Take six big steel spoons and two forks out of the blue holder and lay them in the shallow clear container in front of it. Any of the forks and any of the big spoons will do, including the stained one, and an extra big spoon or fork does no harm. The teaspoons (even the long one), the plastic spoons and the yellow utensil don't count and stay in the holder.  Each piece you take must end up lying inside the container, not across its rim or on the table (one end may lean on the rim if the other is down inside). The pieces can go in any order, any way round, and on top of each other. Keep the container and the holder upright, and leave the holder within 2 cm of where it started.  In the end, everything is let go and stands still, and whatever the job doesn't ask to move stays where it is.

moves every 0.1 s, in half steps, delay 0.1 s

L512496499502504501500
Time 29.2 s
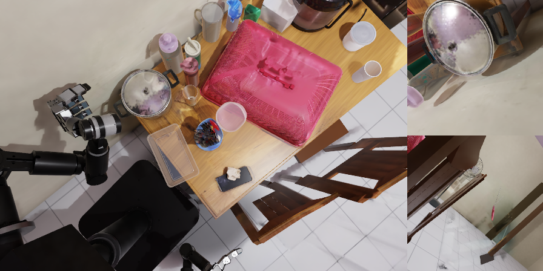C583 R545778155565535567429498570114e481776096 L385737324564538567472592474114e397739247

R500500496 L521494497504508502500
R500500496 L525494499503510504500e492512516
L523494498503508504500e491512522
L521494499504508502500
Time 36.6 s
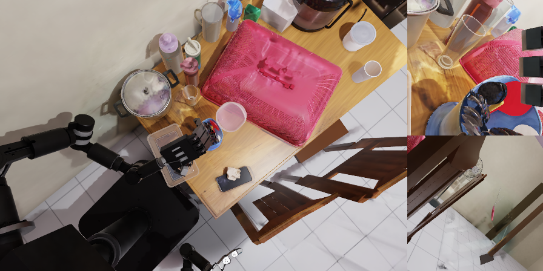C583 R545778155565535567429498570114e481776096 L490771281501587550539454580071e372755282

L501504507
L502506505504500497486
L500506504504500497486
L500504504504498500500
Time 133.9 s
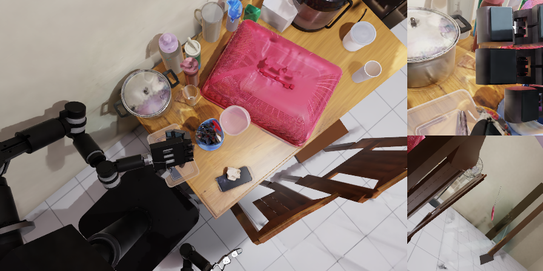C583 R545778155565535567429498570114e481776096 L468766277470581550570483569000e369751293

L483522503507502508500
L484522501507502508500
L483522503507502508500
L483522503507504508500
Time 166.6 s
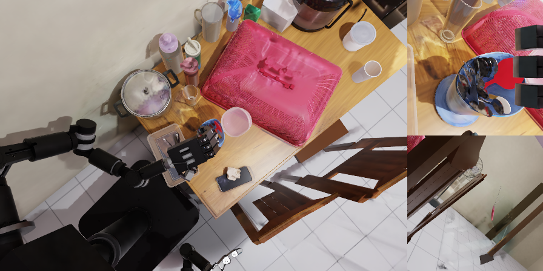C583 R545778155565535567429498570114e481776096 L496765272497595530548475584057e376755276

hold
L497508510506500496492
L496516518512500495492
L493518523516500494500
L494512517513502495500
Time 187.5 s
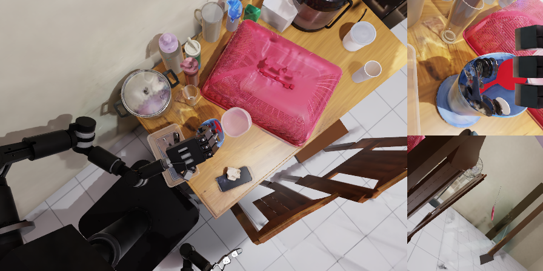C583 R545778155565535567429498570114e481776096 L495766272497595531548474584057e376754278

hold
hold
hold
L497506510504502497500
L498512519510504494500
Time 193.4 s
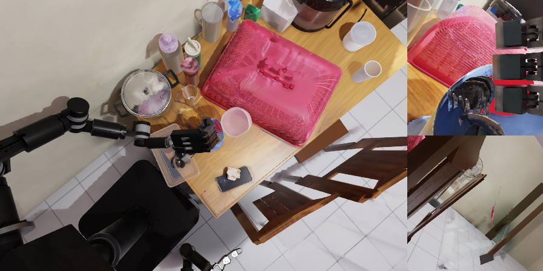C583 R545778155565535567429498570114e481776096 L503782291527576559563440549022e373742298

L500504500494498504500
L500504500494498504500
L501504498494498504500
L501506498494498504500
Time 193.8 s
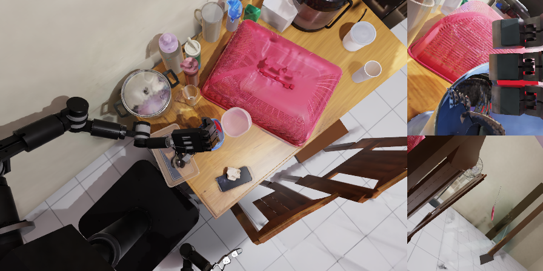C583 R545778155565535567429498570114e481776096 L503782291524579556564444552020e373742299

L501506498494498504500
L501504498493498505500
L499504497493498505500
L498504499494498504500
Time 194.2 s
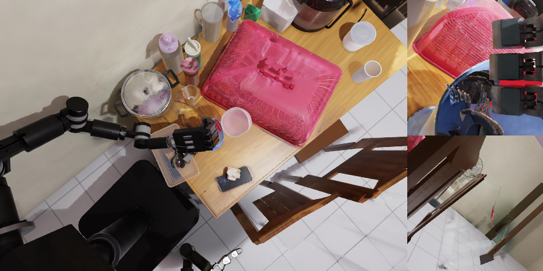C583 R545778155565535567429498570114e481776096 L503783290521582553565448556020e373743298

hold
hold
hold
hold
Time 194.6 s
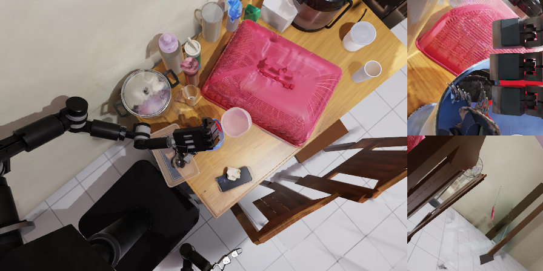C583 R545778155565535567429498570114e481776096 L503783290520584551565450557020e373742299

L500504500489504508493
L499506502481508515493
L497506505484504510489
L498506504488500505488
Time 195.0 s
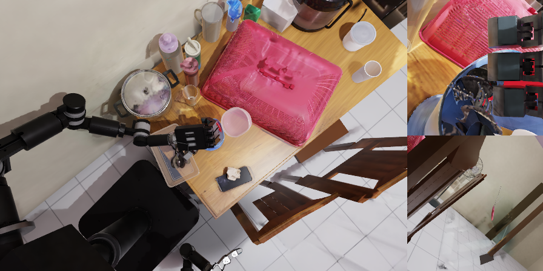C583 R545778155565535567429498570114e481776096 L503784290516589542570460559006e372740301

L499506502491498505500
L500504500492498503500
hold
hold
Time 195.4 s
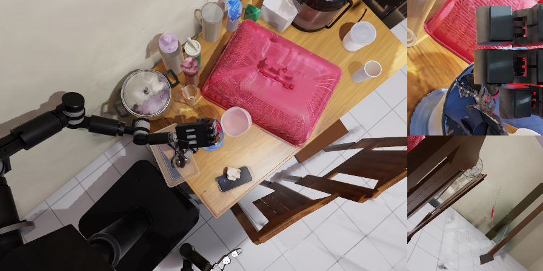C583 R545778155565535567429498570114e481776096 L503785290513592537570465562000e372740302

L497488496
L495478491
L493470488498498499500
L491464487496496498500
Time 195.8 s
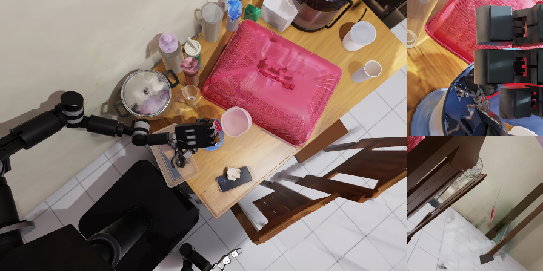C583 R545778155565535567429498570114e481776096 L502782289512592537570465562000e371740303

L488456483496494498500
L486448478496492498500
L485440472495492497500
L483434472494492495500
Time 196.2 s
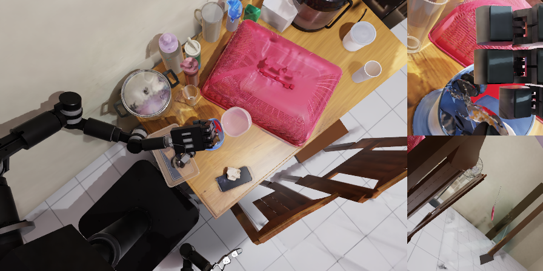C583 R545778155565535567429498570114e481776096 L499772285512592538567465566000e368743302

L490464484495496497500
L498494495
hold
hold
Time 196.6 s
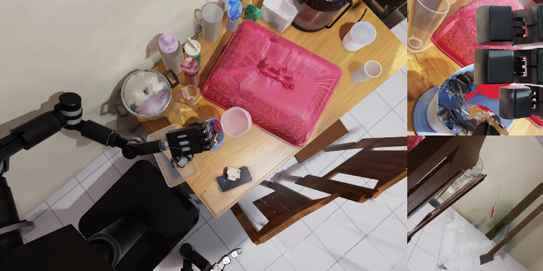C583 R545778155565535567429498570114e481776096 L497765282513593535564465568000e368744302

hold
L491462487
L480424472
L479412465
L478414467
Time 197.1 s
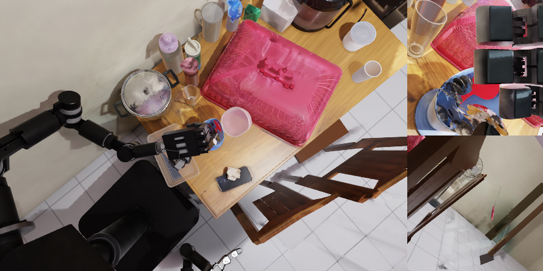C583 R545778155565535567429498570114e481776096 L495755279512592536564465568000e369742303

L477448478498500504500
L478480487501500507500
L477490493503500508500
L477488493501500507500
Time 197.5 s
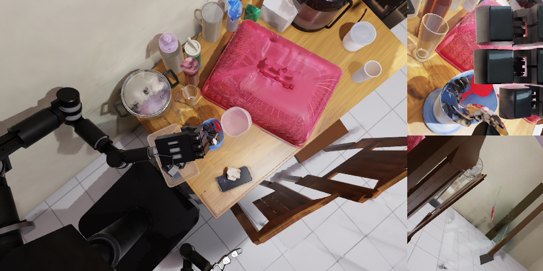C583 R545778155565535567429498570114e481776096 L490745275509592537565466568000e371737305

L477488493501500507500
L478492494504500506500
L478498496504500506500
L477506498504500511500
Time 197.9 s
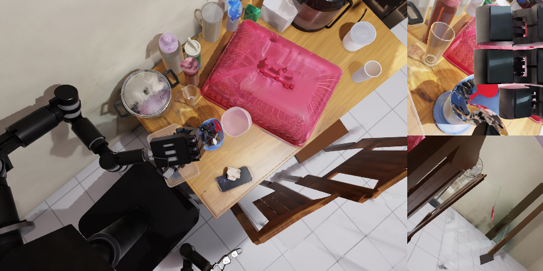C583 R545778155565535567429498570114e481776096 L485743273505592539567468567000e372734307

L474508498504500511500
L474508498505500509500
L474508498504500511500e498504499
L474508498504500511500e499506497
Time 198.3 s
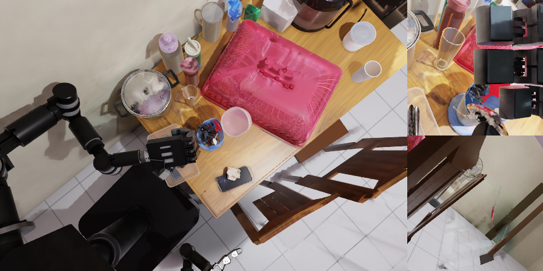C583 R545778155565535567429498570114e481776096 L479744273498590543570471566000e372732309

L483506498502500505500
L488512501502500505500
L488520503503500508500
L485524504503498508500
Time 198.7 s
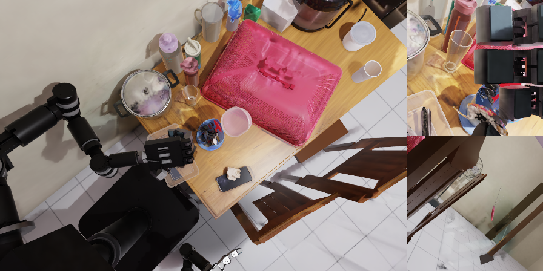C583 R545778155565535567429498570114e481776096 L476747273493589544571473565000e372732309

L485522504503498508500e494514495
L485522504503500508500e494514495
L484524501503500508500
L490514502
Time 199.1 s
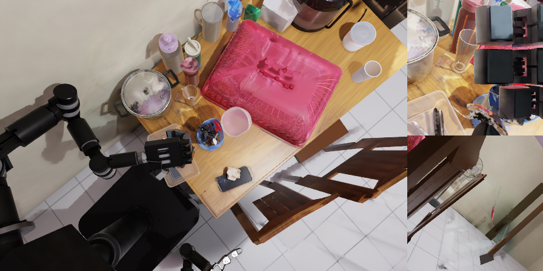C583 R545778155565535567429498570114e481776096 L472752274487587547572476565000e371734308

L495516502503500504500
L496524505502500505500
L495526506502500505500
L493526505502500505500
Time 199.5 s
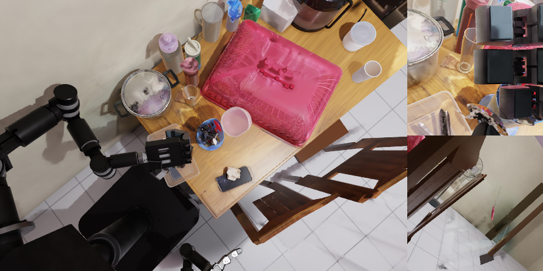C583 R545778155565535567429498570114e481776096 L471756275484586548573477565000e370735308

L494526504502500505500
L493526505504500506500
L496518505
L496518503501500503500e494514495
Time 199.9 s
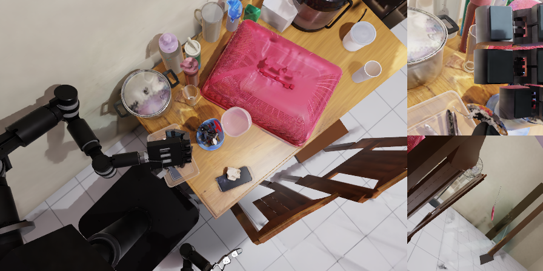C583 R545778155565535567429498570114e481776096 L469761276481585550574479564000e369736308

L494524504502500505500e492516494
L493528505502500505500
L493526505502500505500
L493526505502500505500
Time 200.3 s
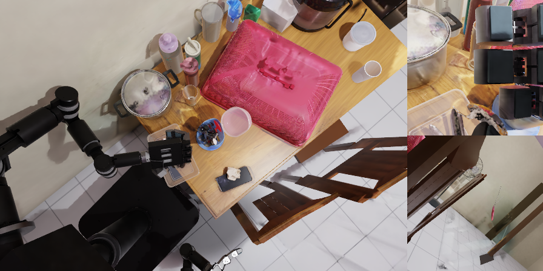C583 R545778155565535567429498570114e481776096 L468766277478583551575481564000e367738307

L494526504502500505500
L496518503
L496518503501500503500
L496524503503500504500
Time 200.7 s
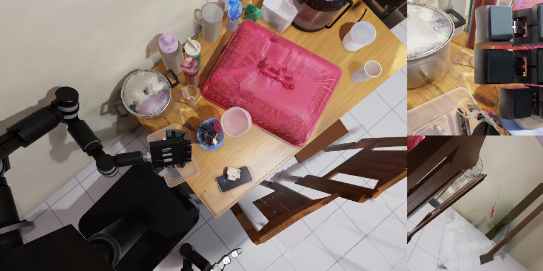C583 R545778155565535567429498570114e481776096 L467771278475582552575483564000e366739307

L496526505502500505500
L496526505
L496526503503500504500
L497516501
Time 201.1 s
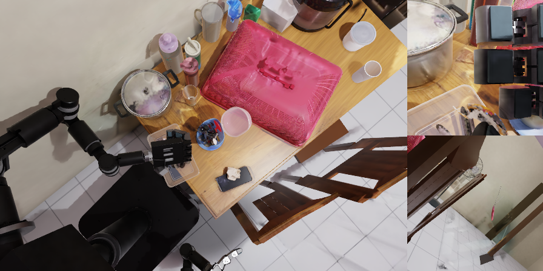C583 R545778155565535567429498570114e481776096 L466777279472580553576484564000e365741307

L497516501
L499524502e489520490
L500528500e487522489
L498522499
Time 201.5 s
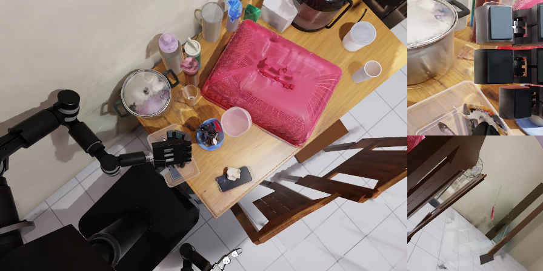C583 R545778155565535567429498570114e481776096 L466782279472579554576484563000e364743305

L498520499
L500526500
L499528502
L500518500
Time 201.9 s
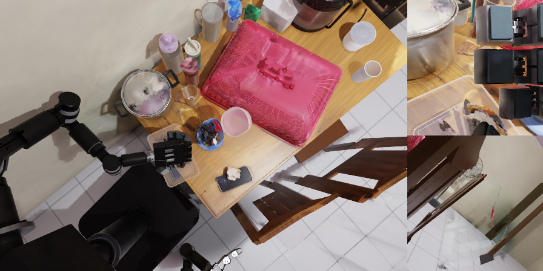C583 R545778155565535567429498570114e481776096 L466787279472579554576484563000e362746304

L504512491
L507512481
L509514478
L511516478499502502500
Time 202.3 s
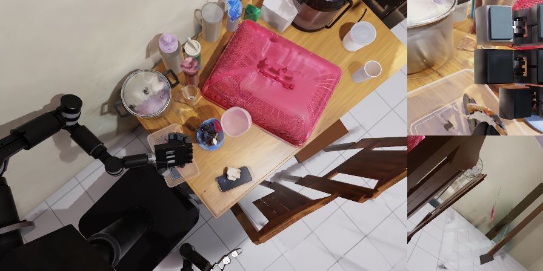C583 R545778155565535567429498570114e481776096 L466790277471579554576484563000e363747302

L511516478499506502500
L512514479500506500500
L511514481500506500500
L510516480500506500500
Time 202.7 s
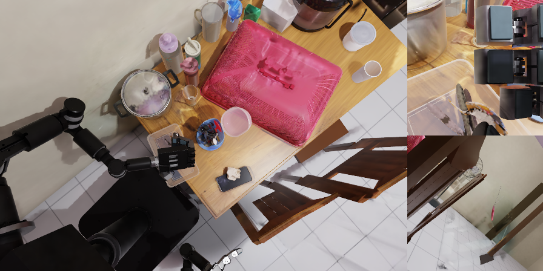C583 R545778155565535567429498570114e481776096 L469793273473579555578485561000e364749299

L509518482500506500500
L509518482502506501500
L509516482502506501500
L509518482500506500500e495514487
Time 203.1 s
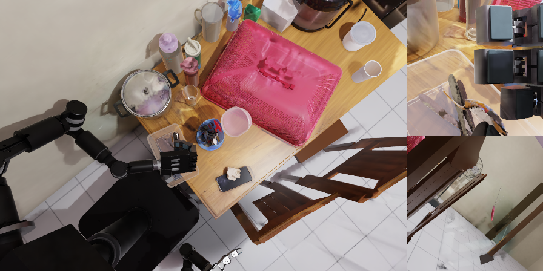C583 R545778155565535567429498570114e481776096 L471797269475579556581485557000e365750297

L506520483500506500500e494514486
L506520483500508500500
L505518485500506500500
L502510492
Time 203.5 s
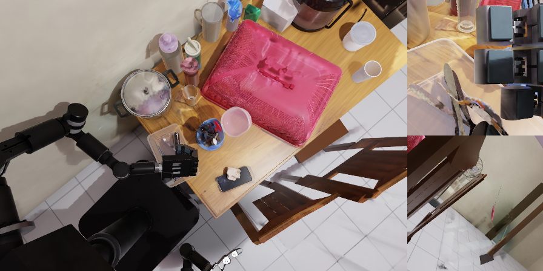C583 R545778155565535567429498570114e481776096 L472801265478578558584485553000e365752294

L502510492500504500500
L504514491
L503514490500504500500
L503514490
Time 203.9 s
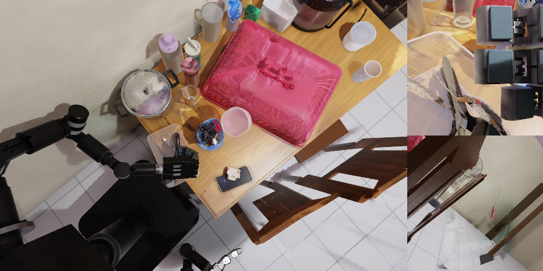C583 R545778155565535567429498570114e481776096 L473804263479578559585485550000e364753293

L502512492500504500500
L502510492
L503508495
L502508496500502500500
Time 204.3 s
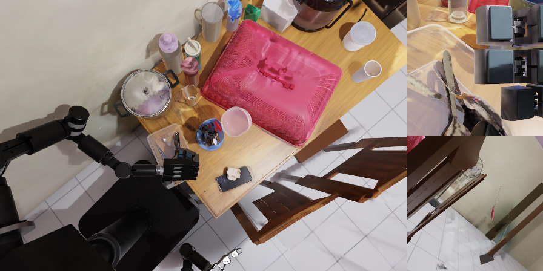C583 R545778155565535567429498570114e481776096 L473807261481578559586485548000e364754292

L500508496
L500508496500504500500
L500508496
L500506496
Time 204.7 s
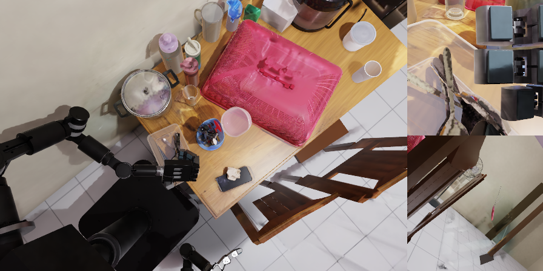C583 R545778155565535567429498570114e481776096 L473808260482579559587485546000e364755292

L501506498
L501506498
L501504498500502500500
L501504498
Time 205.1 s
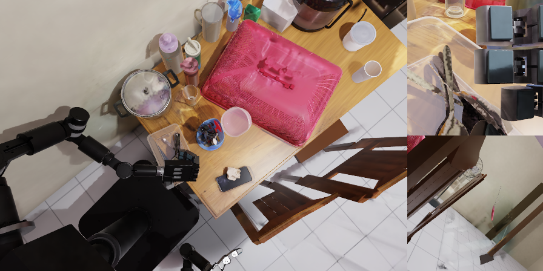C583 R545778155565535567429498570114e481776096 L473810260482578559587485546000e363755291

L501504498
L499504497
L499504497502502501500
L501504498
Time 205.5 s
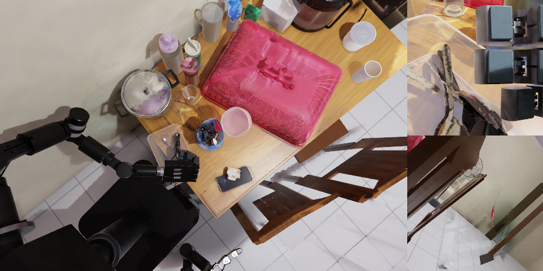C583 R545778155565535567429498570114e481776096 L473810259483578560588485545000e363756291

L499504497
L502504496
L502504496500502500500
L499504497
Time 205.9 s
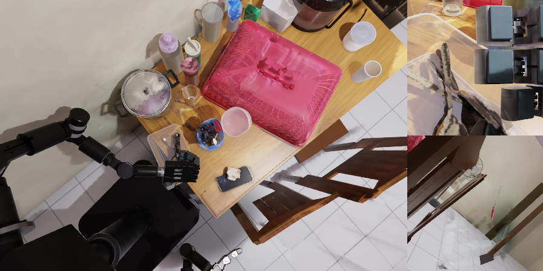C583 R545778155565535567429498570114e481776096 L474811259483578560588485545000e363756290

hold
hold
hold
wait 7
L500500500500500500522
